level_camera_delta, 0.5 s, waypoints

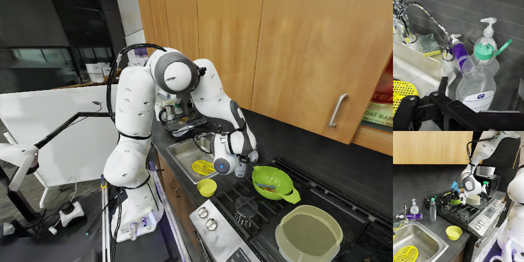R 215 577 763, 40 45 80, 89 0 -45, 88. Camera 763, -2 46 89, 100 5 0

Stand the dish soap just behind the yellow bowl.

R508509505498499499500
